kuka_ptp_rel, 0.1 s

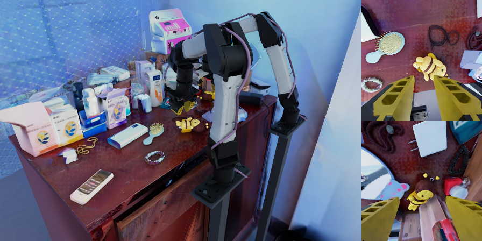R joints 14 115 94 -66 6 -74, 389 -164 82, 8 -9 -99, 100 -3 8, 88. L joints -23 91 67 -58 1 -15, 285 120 98, 14 -7 -99, -13 -99 5, 35. Camera -322 770 564, 60 -63 -50, -73 -69 0

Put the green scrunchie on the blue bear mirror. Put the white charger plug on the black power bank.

R: PTP_REL {A1 0.33, A2 -0.31, A3 -0.59, A4 0.90, A5 -0.25, A6 2.94}
R: GRIP(87.4)
L: PTP_REL {A1 2.76, A2 -0.19, A3 -0.50, A4 -0.32, A5 0.26, A6 0.25}
L: GRIP(35.1)
